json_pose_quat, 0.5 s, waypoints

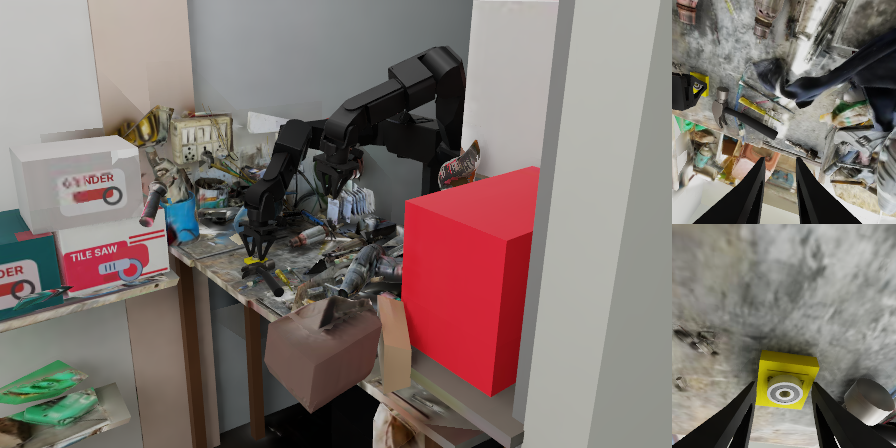R 612 9 24, 13 4 -99, -26 97 0, 44. L 514 253 255, 6 -16 -98, -34 93 -17, 23. Camera 1378 1548 740, -53 -78 -34, -83 56 0
{"right": {"position": [0.612, 0.009, 0.024], "rotation": [0.066, -0.129, 0.989, 0.009], "gripper": 0.044}, "left": {"position": [0.514, 0.253, 0.255], "rotation": [0.016, -0.172, 0.981, -0.086], "gripper": 0.023}}

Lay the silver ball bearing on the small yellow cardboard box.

{"right": {"position": [0.604, 0.008, 0.083], "rotation": [0.065, -0.130, 0.989, 0.010]}, "left": {"gripper": 0.022}}
